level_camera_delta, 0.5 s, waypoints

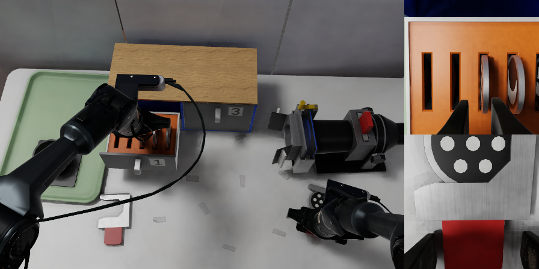R 269 943 225, 5 99 11, 95 -1 -32, 60. L -146 788 409, 1 95 32, 100 0 -3, 15. Camera 956, 0 90 45, 100 0 0

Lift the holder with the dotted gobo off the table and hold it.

R499500505501499500460 L567409420518502463508
